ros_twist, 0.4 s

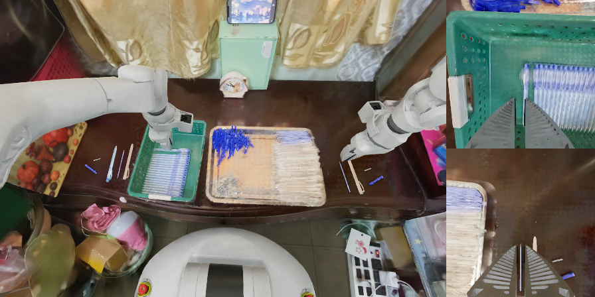R 576 -390 45, 10 2 -100, 13 -99 -1, 12. L 605 230 24, 4 11 -99, -100 0 -4, 17. Camera 241 -4 722, 46 5 -89, 6 -100 -2

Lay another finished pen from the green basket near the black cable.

right_twist: {linear: {x: 0.000, y: 0.000, z: 0.000}, angular: {x: 0.00, y: 0.00, z: 0.00}}
right_gripper: {position: 0.013}
left_twist: {linear: {x: -0.015, y: 0.000, z: 0.016}, angular: {x: 0.00, y: 0.00, z: 0.01}}
left_gripper: {position: 0.017}
